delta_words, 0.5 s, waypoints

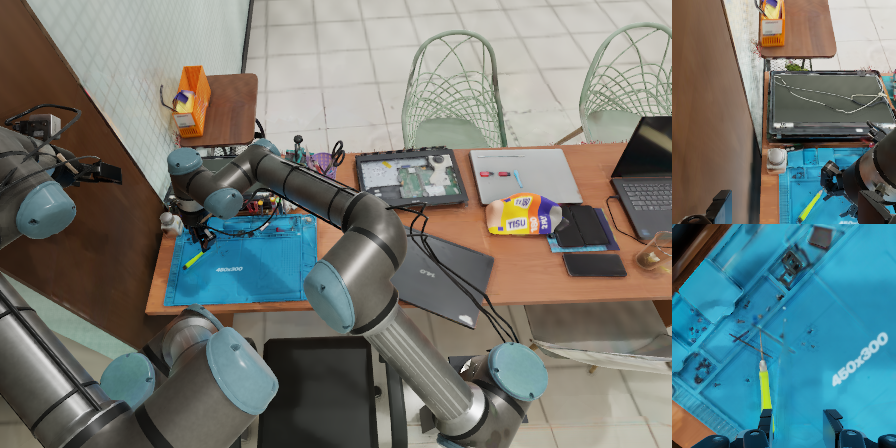R -408 973 553, -15 98 -16, 73 0 -69, 40. L -520 650 526, 1 88 47, 100 -2 2, 87. Camera 1070, -2 85 53, 100 2 0

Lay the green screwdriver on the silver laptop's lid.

R left 58 down 28 near 15 ccw 3 tipright 1 open 1 L open 1
